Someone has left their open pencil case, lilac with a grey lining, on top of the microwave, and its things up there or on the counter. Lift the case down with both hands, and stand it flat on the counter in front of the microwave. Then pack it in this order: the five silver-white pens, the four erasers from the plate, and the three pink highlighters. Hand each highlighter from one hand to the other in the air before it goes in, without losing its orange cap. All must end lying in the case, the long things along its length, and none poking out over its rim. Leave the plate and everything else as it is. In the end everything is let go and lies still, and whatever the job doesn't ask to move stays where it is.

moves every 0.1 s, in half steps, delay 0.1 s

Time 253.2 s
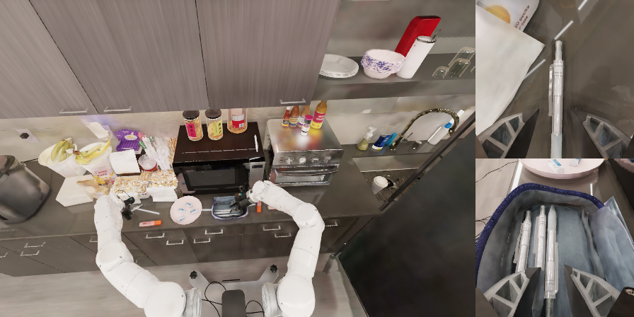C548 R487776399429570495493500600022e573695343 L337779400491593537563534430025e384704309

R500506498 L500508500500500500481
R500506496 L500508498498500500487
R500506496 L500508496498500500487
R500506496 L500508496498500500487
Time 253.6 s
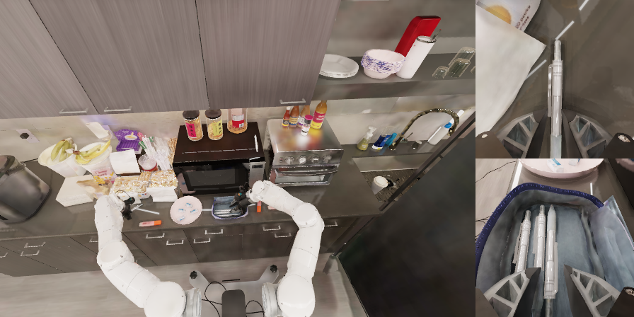C548 R487776399429570495493500600022e573695343 L337779400491592538562535430013e385705309

R500506496 L500508496
R500506496 L500508496
R500506496 L502508496
R500504498 L502508496
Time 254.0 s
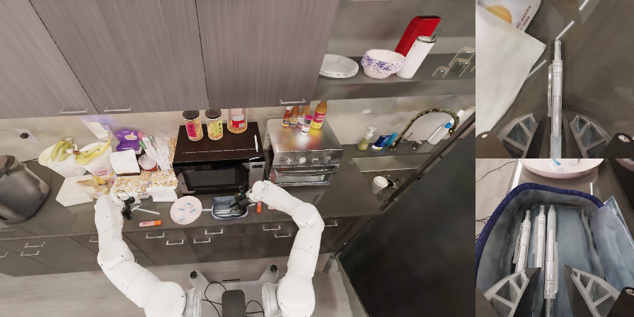C548 R487776399429570495493500600022e573695343 L337779400491592537562535430013e385705310

R500504498 L502508494
R502504498 L502508496
R504504498 L500508496
R502504498 L500508496
R502504498 L500508494
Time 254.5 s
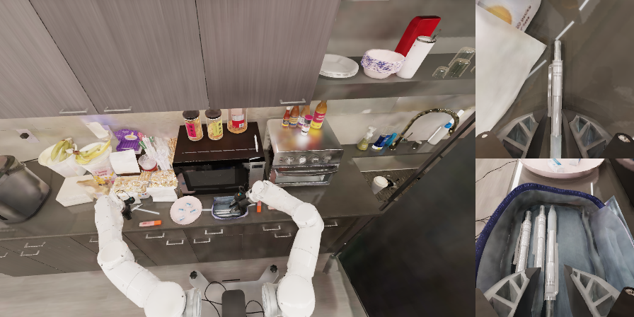C548 R486776399429570495493500600022e573695343 L337779400491592538562535430013e385705310

R504504498 L502508494
R504504498 L502508494
R502504498 L500508496
R502504498 L500508496
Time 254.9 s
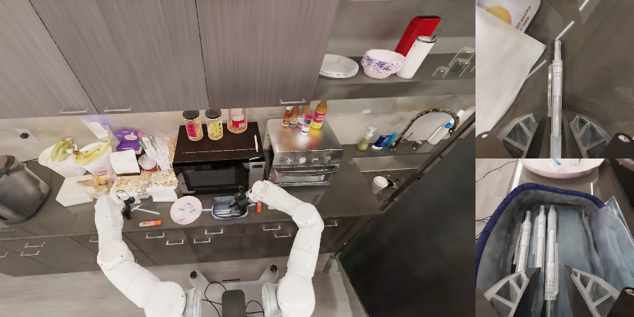C548 R486776399429570495493500600022e573695343 L337779400491592538562535430013e385705309

R502504498 L500508494
R502504498 L500508494
R504504498 L500508494
R502504498 L500508494
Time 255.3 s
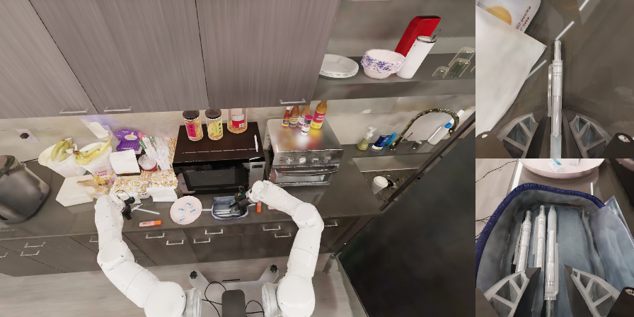C548 R486776399429570495493500600022e573694343 L337779400491592538562535430013e385704309

R502504498 L500508494
R502504498 L500508494
R502504498 L500508494
R502504498 L500508494
R502468498 L506476494
R502434500500502500500 L510444495498504500490
R509386513504526502500 L556430504502512500490
R519360521504546502500 L598442505502516500490
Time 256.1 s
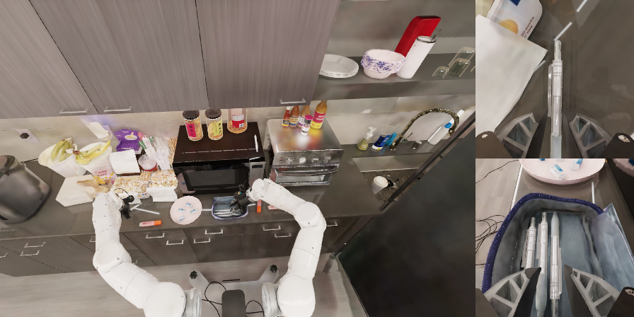C548 R487772398430571494493502600022e574692343 L338774399491593536562534429013e383702307

R535352522504552504500 L634468505500520500490
R544356527504552504500e576474437 L640486506500520500490
R550358529504552502500e566488442 L640496506500520500490
R548352531504552504500 L638494505502520500490
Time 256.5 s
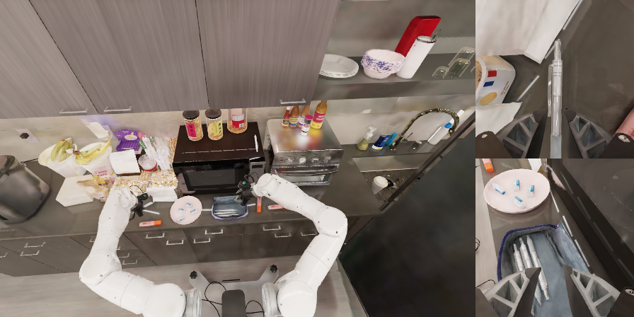C548 R494747402434572520530501596022e589681332 L361767400495593537554534423013e378699298

R548354533506552504505 L640492504502520500490
R550358537506552502505 L638492503500518500490e503514508
R551366550504550502505 L640492506500518500490e509518521
R550370562506550502500 L642496504500520500490
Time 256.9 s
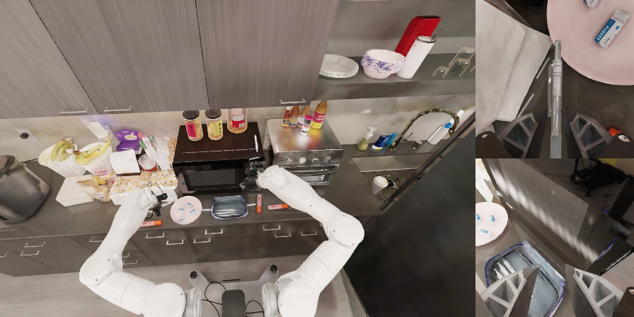C548 R507718411449572546568501574027e595676324 L391765401500593538543534416013e379700298

R550388584506552502500 L638496501500520500490
R547400597504552500500 L638494503502518500490
R548426614502554500500e420440531 L638492503502518500490
R544442621502554500500e401450541 L638492503502518500490
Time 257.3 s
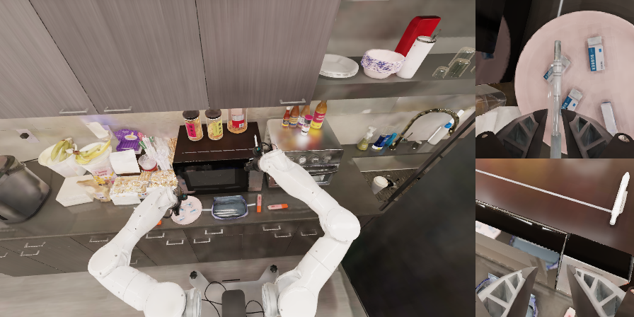C548 R518698428469571563590501543028e586667327 L419765401504593537532534412013e382702306

R542466625502552498500 L638492503502518500490
R532478622504548500500 L636494503500518500490
R520492596502538500505 L634494503500518500490
R511494571502528500505 L632494503500518500490e558516562
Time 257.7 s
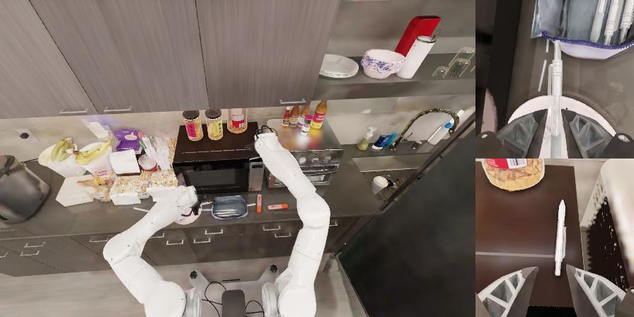C548 R527693452494571570600500509029e566663336 L448764401509593536521534408013e391703317

R502494536502514500500 L626496503502516500490e562516558
R497494512 L626496503500514498490
R500492502 L606498503500512500490
R500492502 L590496504500510500490
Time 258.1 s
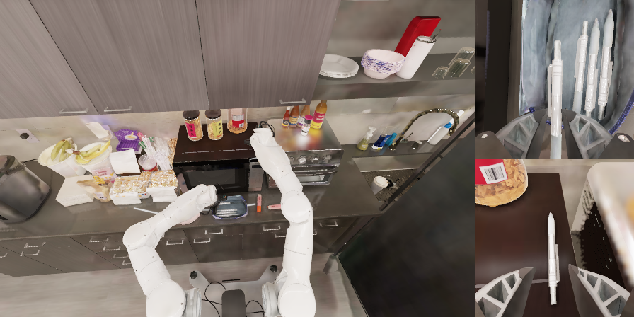C548 R527693459501571571600499500032e555666340 L471763402513593536511534407013e402705328

R500494502 L546498503
R498494500 L512498503
R498494500 L494500504
R500492500 L496500504
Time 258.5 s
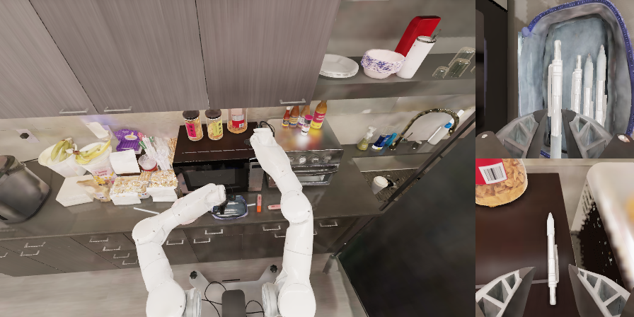C548 R527693459501571570600499500032e554666340 L483763402515593535507534406013e409705333

R500492502 L496500502
R500492502
R500492500
R498494500
R500494500
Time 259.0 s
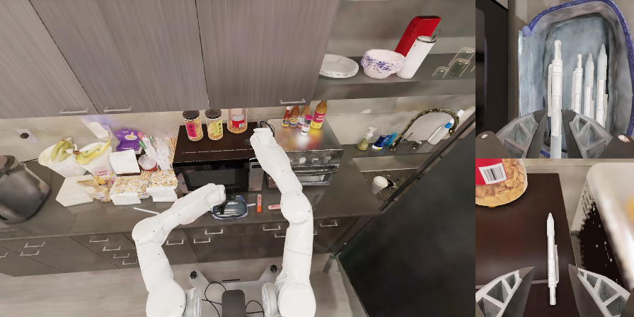C548 R527693459501571570600499500032e554666340 L483763402515593535507534406013e409705333

R502492502
R502492502e496492496
R500492500
R500490500
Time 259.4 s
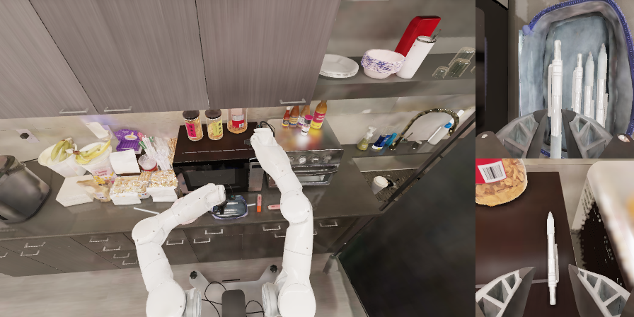C548 R528694459501571570600499500032e554665340 L482763402515593535507534406013e409705333

R498490500
R498492502
R498492502
R498492500
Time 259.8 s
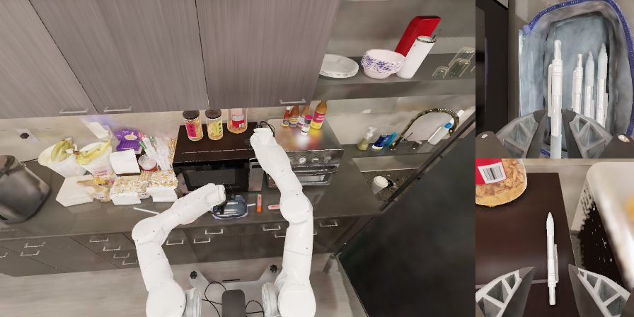C548 R528693459501571570600499500032e554665340 L482763402515593535507534406013e409705333

R498492500
R500492500
R502492502
R502490502
R502492500
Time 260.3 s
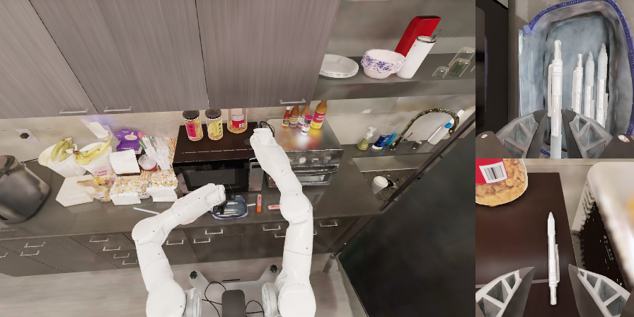C548 R527694459501571570600499500032e554665340 L482763402515593535507534406013e409705333

R498492500
R500492500
R500490502
R500492500
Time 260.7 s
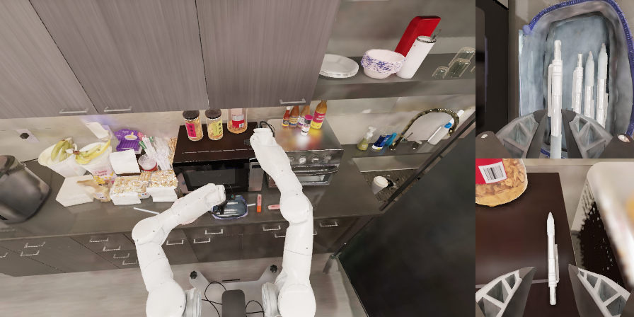C548 R528694459501571570600499500032e554665340 L482763402515593535507534406013e409705333

R498492500
R500492500
R502490502
R502490502
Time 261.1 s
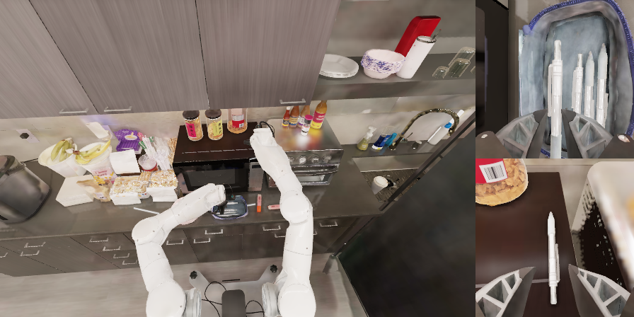C548 R527694459501571570600499500032e554665340 L482763402515593535507534406013e409705333

R500492502
R498494500
R498494500
R498494500
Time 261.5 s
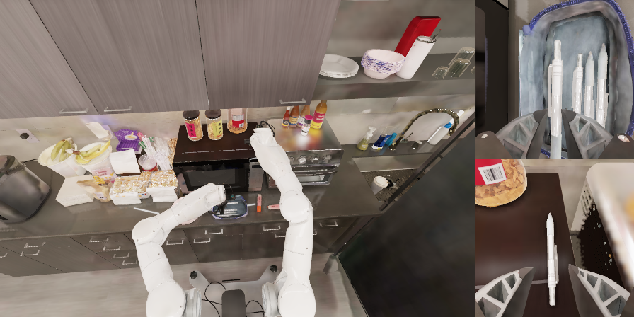C548 R528693459501571571600499500032e554665340 L482763402515593535507534406013e409705333

R500492500
R500492500
R500506506 L502522500
R499522514500498502500 L502544500
R499544520 L500558496
R498554522500498500500 L496556498500502500490
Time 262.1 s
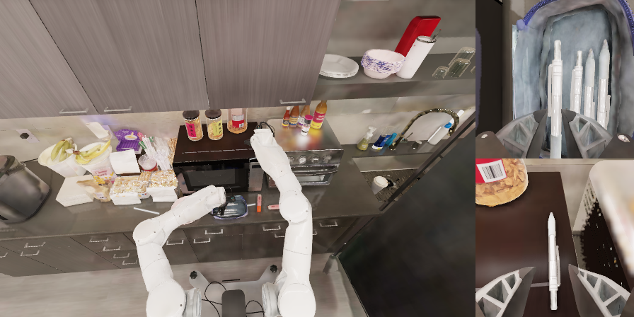C548 R527696461500571571600500501032e554666341 L482768402515592535507535406013e409708332

R499544516 L494542500
R499530510 L492528499
R500516506 L496512502500500498514
R500514504 L498506500500500498510
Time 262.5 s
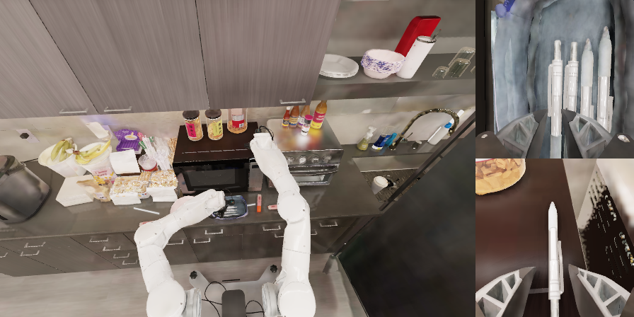C548 R527704464499571571600500501032e553670343 L481775402515592536507535407014e408712331

R500506502500500502468 L500502500500500500508
R500502500500498502468 L502504496
R502502500500500500481 L502504496
R502502500500500500488 L502504496
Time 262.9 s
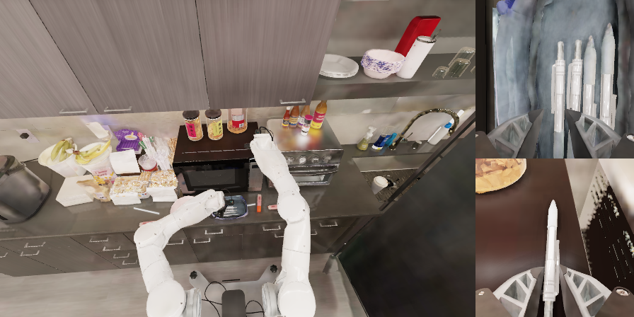C548 R527705464498571571600500502013e553671343 L481775403515592536507536407022e408712331

R500502500500500500488 L502504496
R500502500500500500488 L502504496
L502504496
L502504496
L502504496
L500504498
L500504498
L500502498
L500502498
L500504498
L500504498
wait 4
R500468498500496500490 L500470498498498498500
R498436496500490500490 L500438498496496496500
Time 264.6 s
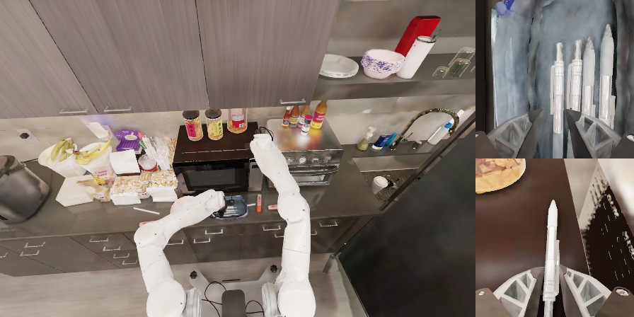C548 R527705464498571571600500503013e553670343 L481775402515592535507534406022e407712331

R491394479502476500490 L460418495495484488500
R485378461502464500490 L419422486491474479500
R487402423504462502490 L385456478490470477505
R498436390504464496490 L378480472492470477505
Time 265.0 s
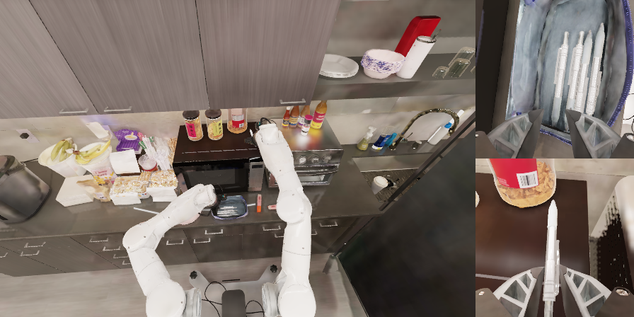C548 R523687457483571568597501523013e554662338 L470763399521593530522526406023e399707325

R485466365500458500490 L372500467489470479506
R479472364500456502490 L374496469489470479500e432492409
R471494370500458502490e584476420 L372494471488470477505e442486410
R464514375502458502490e573488427 L368496471487470479500
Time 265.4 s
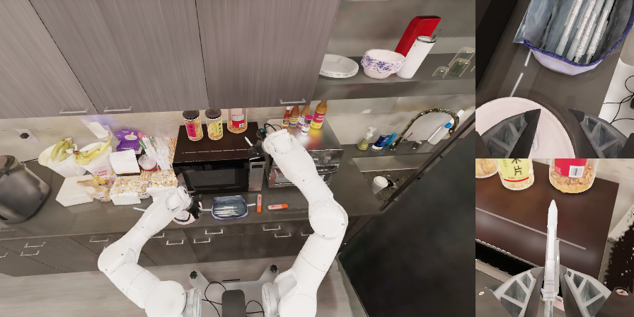C548 R521681435467571562588500547013e573651323 L448763392528592527542513410028e385708309

R461558395500458500490 L372496473489470479500
R458586417500458500490 L378494474491472479500
R456610441498458500490 L397496479491476483505
R455618459498458502490 L417496486493480487505
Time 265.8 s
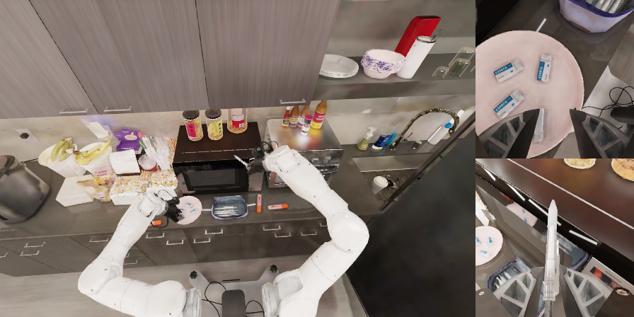C548 R511694412448570548567499574013e587653314 L420764384538589524561495421031e377705292

R457626477498460500490 L458492497498490494500
R459628485498460500490 L482492503
R459630491498458500490 L500492504
R460630497500460498490e475562568 L498492504
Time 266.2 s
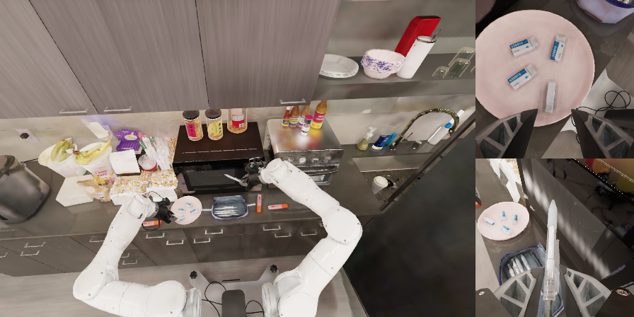C548 R503716408436570532545500589013e588660320 L413764383540588524566490426034e376704288

R460628499500460498490e467572570 L498492506
R454622497498458502490 L498492506
R458618499500460500490 L498492506
R460616499500462498490 L498492506
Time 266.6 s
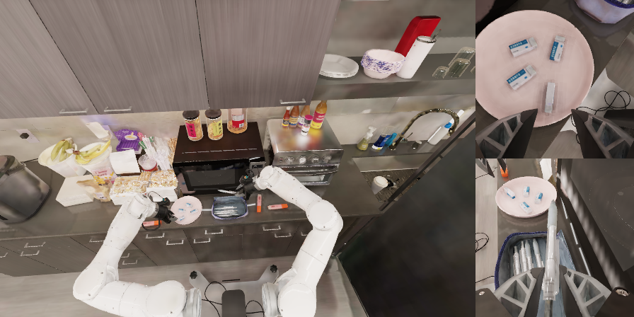C548 R494745406429570509513500599013e579674335 L413764382541588524566490425034e376704288

R468594500500470498490 L498492506
R474572502500478500490e454562533 L498494504
R486534503500490500490e479538515 L498496502
R492506503 L498496502
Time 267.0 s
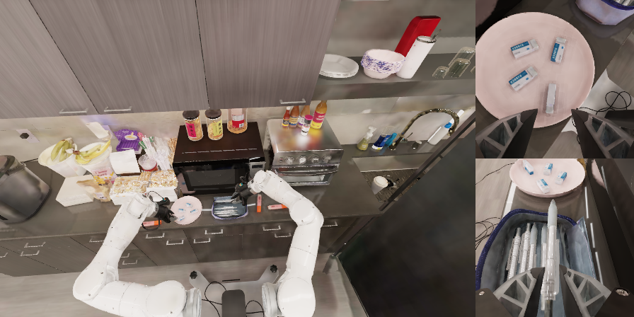C548 R489763405430571495493501600013e569686344 L413763383540588525566491425034e376704288

R496492506
R498494504
R496496502
R496496502
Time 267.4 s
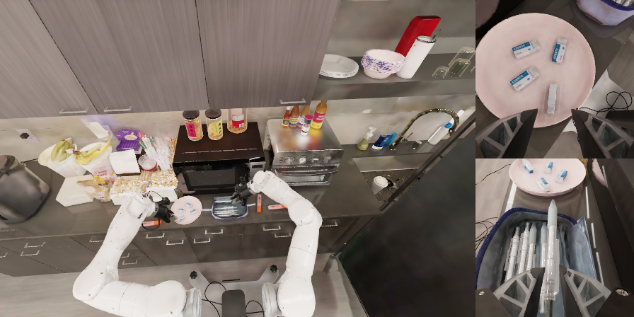C548 R488763406429571495493501600013e568687344 L413763383540588525566491425034e376704288

R496494502
R496494502
R496496502
R496496502
R496494502
R496494502
R496496502
R496496502
R496494502
R496494502
R496496502
R496494502
R496494502
R496494502
R498494502
R498494504
R498496502
R498496502
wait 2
R498520504 L504516504504504502500
R498542506 L509532509506508506500
R494556504 L518554507508514507495
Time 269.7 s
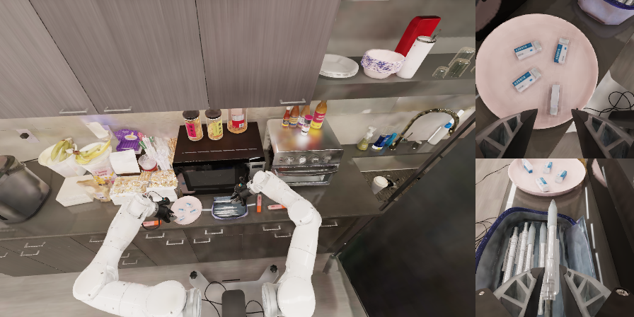C548 R488765406429570495493500600013e568689345 L412764384539588527565494424034e376705288

R492556505 L523564510510516507495
R492542503 L514556503504508506500
R496530502 L512538501
R498516500502498500514 L508524501
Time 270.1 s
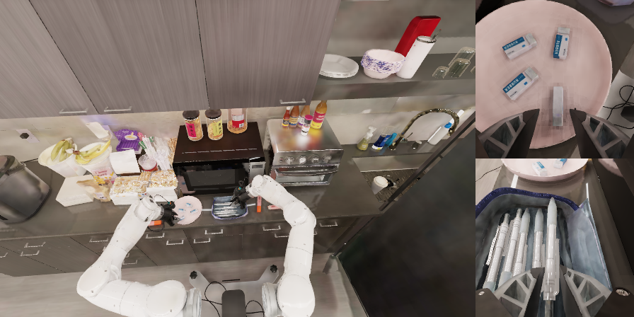C548 R486774407429570495493500600013e565694346 L415774386537588528560500420031e376707290

R500510500500498500510 L506522498
R500506500500500500507 L506512498498502498469
L506506498498502498469
L504504498500500500482
